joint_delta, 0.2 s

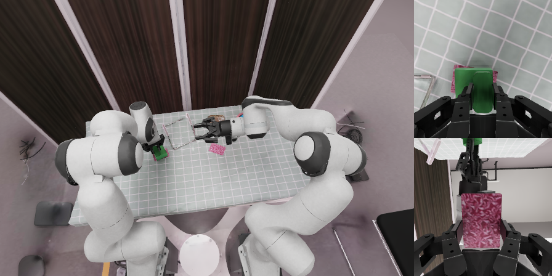R joints -51 32 57 -130 70 113 -7, 480 19 249, -8 100 -5, -100 -8 3, 52. L joints 7 17 -6 -134 -3 143 109, 485 247 67, -13 -6 -99, -49 87 1, 24. Camera -119 -16 1193, 51 -1 -86, -2 -100 0

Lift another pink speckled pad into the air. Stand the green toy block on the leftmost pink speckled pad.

R496512506511511479486497 L503504497503492499512476
